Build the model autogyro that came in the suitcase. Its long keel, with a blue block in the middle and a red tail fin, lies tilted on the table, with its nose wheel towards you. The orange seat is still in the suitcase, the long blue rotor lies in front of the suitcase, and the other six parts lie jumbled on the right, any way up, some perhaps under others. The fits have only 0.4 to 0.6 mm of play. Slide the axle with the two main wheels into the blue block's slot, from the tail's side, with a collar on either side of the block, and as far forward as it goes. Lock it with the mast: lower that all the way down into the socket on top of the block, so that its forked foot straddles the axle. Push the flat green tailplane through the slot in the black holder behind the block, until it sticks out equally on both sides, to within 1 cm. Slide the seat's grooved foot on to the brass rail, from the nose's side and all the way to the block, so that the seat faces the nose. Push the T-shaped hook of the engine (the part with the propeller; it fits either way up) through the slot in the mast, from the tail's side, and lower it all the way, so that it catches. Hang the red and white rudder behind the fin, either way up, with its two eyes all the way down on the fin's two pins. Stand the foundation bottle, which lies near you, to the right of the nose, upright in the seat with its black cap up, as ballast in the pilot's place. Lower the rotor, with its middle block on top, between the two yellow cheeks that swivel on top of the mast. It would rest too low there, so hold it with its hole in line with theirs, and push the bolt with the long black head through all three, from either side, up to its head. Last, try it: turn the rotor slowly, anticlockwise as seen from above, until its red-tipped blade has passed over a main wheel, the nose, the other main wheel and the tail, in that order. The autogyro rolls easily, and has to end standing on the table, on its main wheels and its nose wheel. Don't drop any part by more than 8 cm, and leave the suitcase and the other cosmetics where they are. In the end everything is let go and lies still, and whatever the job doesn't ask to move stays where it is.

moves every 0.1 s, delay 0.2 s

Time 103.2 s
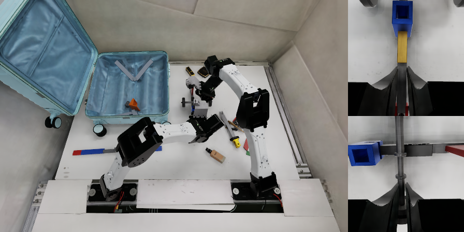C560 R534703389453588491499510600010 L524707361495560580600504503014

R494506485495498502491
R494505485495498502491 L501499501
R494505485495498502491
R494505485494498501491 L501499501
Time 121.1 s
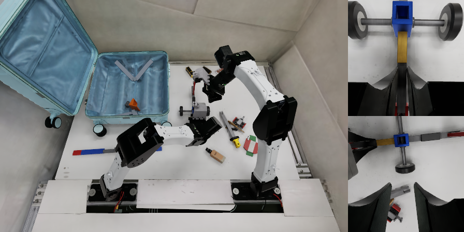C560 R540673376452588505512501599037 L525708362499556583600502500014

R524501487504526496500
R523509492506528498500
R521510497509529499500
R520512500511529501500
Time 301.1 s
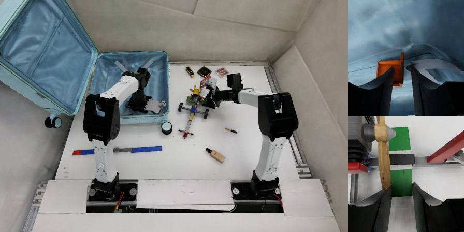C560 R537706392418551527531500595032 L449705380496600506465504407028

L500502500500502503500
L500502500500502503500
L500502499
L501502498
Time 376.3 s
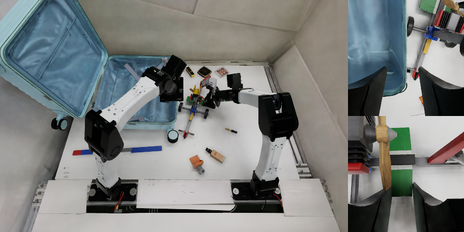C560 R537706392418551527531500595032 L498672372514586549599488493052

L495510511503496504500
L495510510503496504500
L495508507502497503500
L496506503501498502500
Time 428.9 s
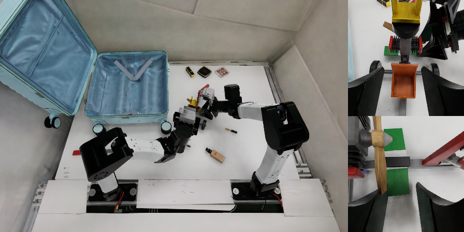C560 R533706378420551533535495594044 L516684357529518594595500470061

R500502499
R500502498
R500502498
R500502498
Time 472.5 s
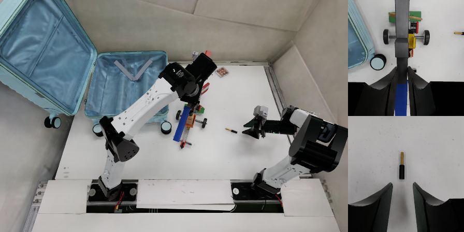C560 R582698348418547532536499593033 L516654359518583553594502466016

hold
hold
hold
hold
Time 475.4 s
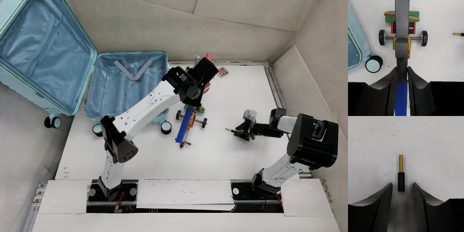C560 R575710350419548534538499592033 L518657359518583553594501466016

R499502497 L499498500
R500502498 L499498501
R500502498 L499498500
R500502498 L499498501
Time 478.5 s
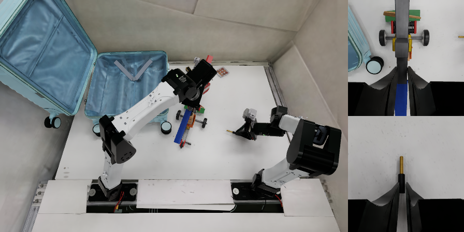C560 R575705346420552530538505593010 L518660360519583553593502464016

R501474513507500503491
R501477512508501502491
R501478512508501502491
R501478513509500502491
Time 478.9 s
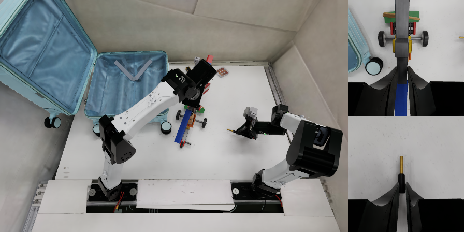C560 R575703346420552529538506592010 L518660360520583553593501464016

R501479513508500502491
R501481512507500503491
R500485509506500503491
R498490504504500504491
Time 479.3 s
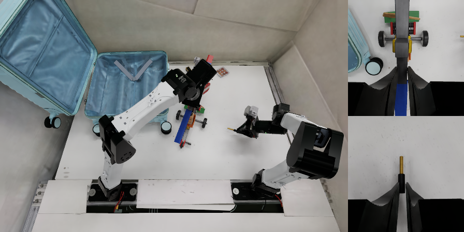C560 R575701349421552531538502593010 L518660360520583553593501464016

R498495501502500503490
R499497501
hold
hold
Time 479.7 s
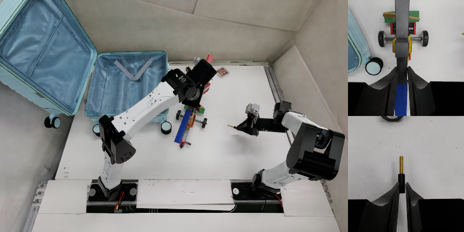C560 R574698350419549532538501593010 L518660360520583553593501464016

hold
hold
hold
R501488504507500496490
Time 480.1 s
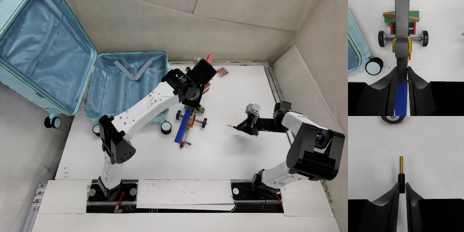C560 R574698350419548532537500593010 L518660360520583553593501464016

R502475508514499493490
R502462509521499490490
R502457510523499489490
R501458508523499488490
R500460507523499488491
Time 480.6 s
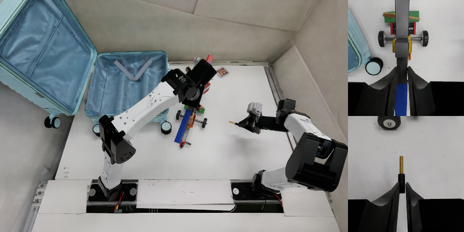C560 R575687351422547541537482591010 L518660360520583553593501464016

R498464506522498487490 L500505500499500500490
R498467506522498486490 L500509500498500501490
R496479509521498484490 L500511500497500501490
R495489513521498482490 L502510501497500500490
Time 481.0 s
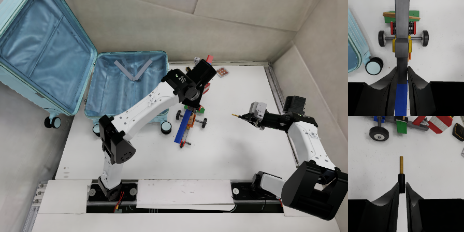C560 R573674351424543550532458585010 L518661359519583552593502464016

R493501518521498480490 L502509501496499501490
R492511520520499480490 L502509501496499501490
R492513523521500480490 L502508501495499502490
R493509525523501481490 L502508501495499502490
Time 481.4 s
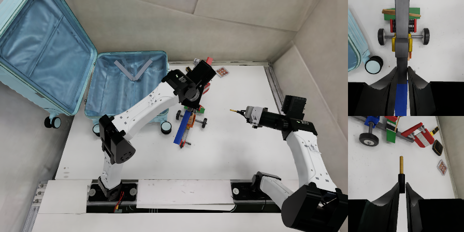C560 R568669352426542553519437576010 L517662359519584551593501463016

R492501525526502482490 L503508502494498502490
R491496525528503483490 L503511502494498503490
R488490522530504485490 L503513502493498503490
R488486521531505487490 L502513501493498504490
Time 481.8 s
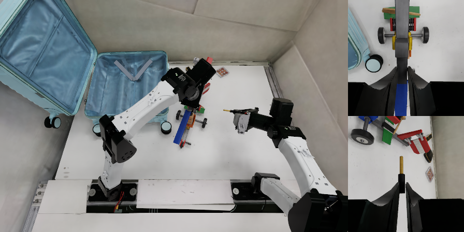C560 R563672355429542556506424565010 L517660359519585550593500463016

R488480518532506491490 L501513500493498503490
R488475515533507493491 L501512500494498503490
R488470510534507496490 L501513500493498503490
R488466506535508499490 L502512501494498503490
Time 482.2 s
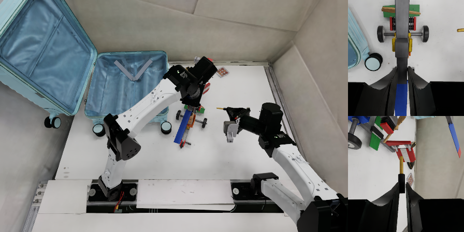C560 R554670356430533563495409542010 L517660359518587547593500464016

R489464504533508502490 L503512502494498503490
R490464503531509504490 L501513500495498503490
R490468506525510505490 L499509498496499502490
R490473508521510506490 L499503498
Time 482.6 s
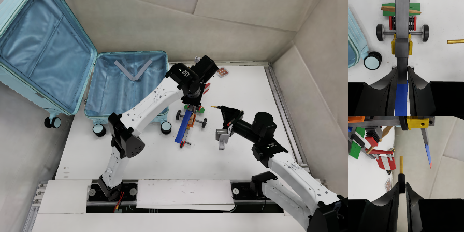C560 R547665354428517567493402517010 L518663360515589543594501466016

R491482512515510505490
R495489514510511504490 L500498501
R500491512508511504490 L500498501
R501490511507510504490 L500498501
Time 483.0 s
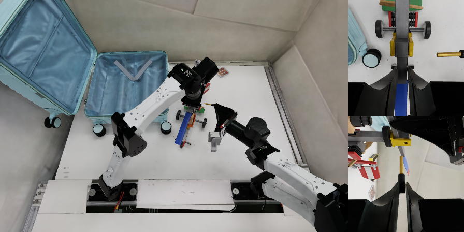C560 R540662355427508568494400506010 L518664359514590541594501466016

R502489511507509504490 L500498501
R501491511506509504490 L500498501
R500490510506508504490 L500498501
R499488510506508505490 L500498501
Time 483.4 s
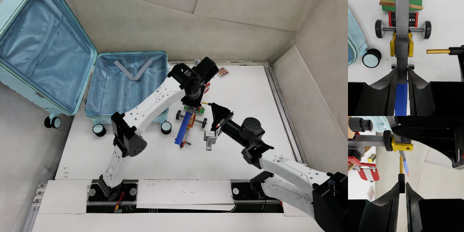C560 R537663356429508570494400505010 L518664359514590541594501466016

R499486510507508505490 L500498501
R501484510507508505490 L501498500
R503482509507508505490 L501498500
R506480508507508505490 L501498500
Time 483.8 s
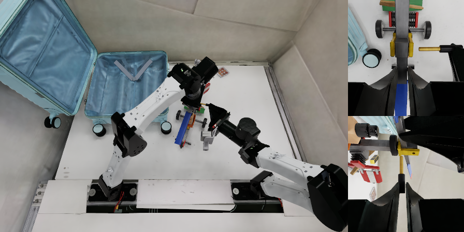C560 R535665357429509570493400506010 L518664359514590541594501466016

R506480508507507505490 L501498500
R506481508507507505490 L501498500
R506481507507507505490 L501498500
R505482507506506505490 L501498500
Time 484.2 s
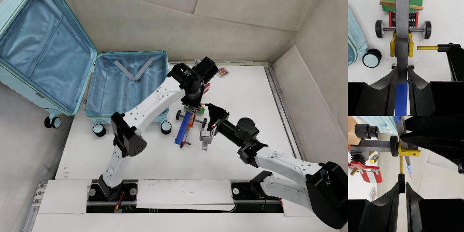C560 R535665357430508571493400505010 L518664359514590541594501466016

R504485505505505504490
R504489504503503503490 L501498500
R503494502502502502490
hold
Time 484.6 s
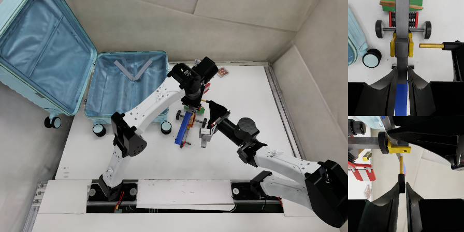C560 R536661359433502574497400500010 L518664359514590541594501466016

hold
R500503500 L500498501
R500504499
R500504499
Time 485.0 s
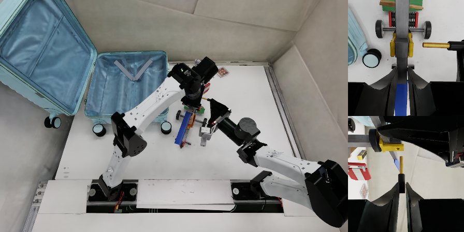C560 R536659359434500575498400498010 L518664359514590541594501466016

R500504499
R500504499
R500504499
R500504499
R500504499
R498505498
R496507497
R496507496
R494507497
R494505499
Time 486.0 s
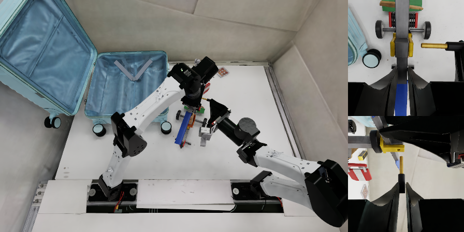C560 R536660359433500574498400499010 L518664359514590541594500466016

R496504500
R498502500
R500498500
R500497500
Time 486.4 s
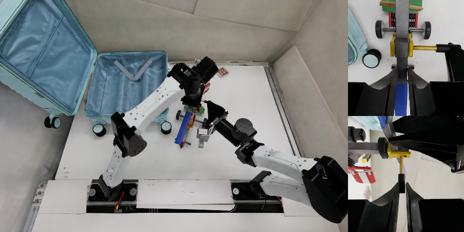C560 R534662359433503574497400501010 L518664359514590541594500466016

R500498500
hold
hold
hold
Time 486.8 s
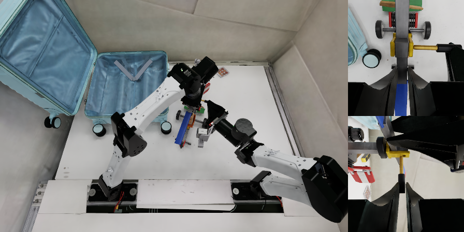C560 R534661359433501575498400499010 L518664359514590541594500466016

hold
R500502499
R500502499
R500502499
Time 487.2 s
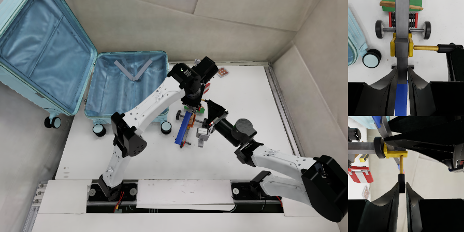C560 R534661359434500575498400499010 L518664359515590541594500466016

R501502500
R501502500
R500502500499499499490
R499502501
R498502501
R497501502
R496501503
R495501503499499499490
R495499502
R495496502
R496496502
R496496502
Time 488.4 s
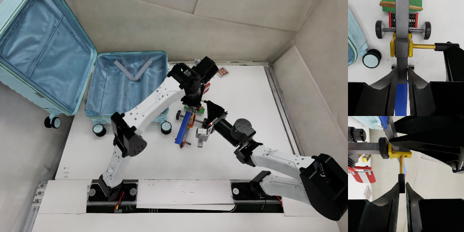C560 R533662359434502575497400500010 L518664359514590542594501466016

R496496502
R496496502
R496495502
R497495501
R497496500
R498496499
R498496499
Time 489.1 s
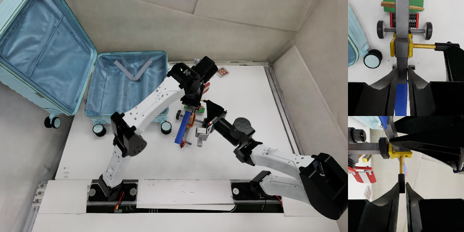C560 R533662360434503575496400501010 L517664360514590542594501467016

R498496499
R498496499
R498496499
R499497499
R499497499
R499496499
R499497499
R499497499
R499495499
R498494499502499501490
R498493499
R498492500
R497492499502499501490
R497492498502498501490
R498492499
R499492500502499501490
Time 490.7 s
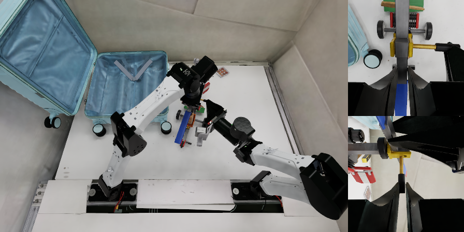C560 R533662360434503575497400501010 L517664360514590542594501467016

R498492499503499501491
R497491498503498501491
R497492498503498501491
R497492498503498501491
R497492498503498501491
R497492498503498501491
R497492498503498501491
R497492498502498501491
R497492499502498502491
R497492499502498502491
R497493499
R497493498
R498494498
R498496498
R500498499
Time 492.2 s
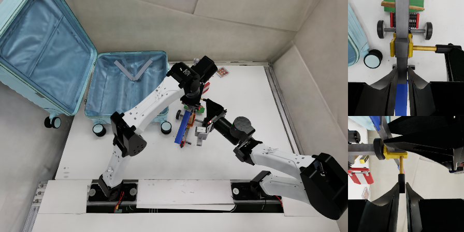C560 R532660360433501574497400499010 L517664360514590542594501467016

R500498499
R500498499
R500498499
R500498499
R500498499
R500498499
R500498499
R500498499
R500498499
R499498500
hold
R498499501
R498499501
R497499501
R496499501
R496499502
R496499502
R496499502
R496499502
R496499502
R497499502
R497498501
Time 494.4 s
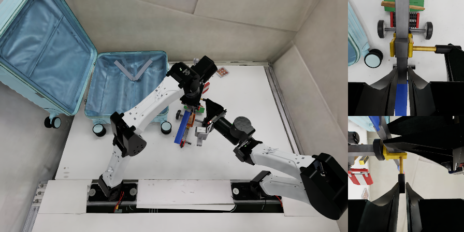C560 R532660360432501574498400499010 L517664360514590542594501467016

R500499502
R500499502
R500499502
hold
hold
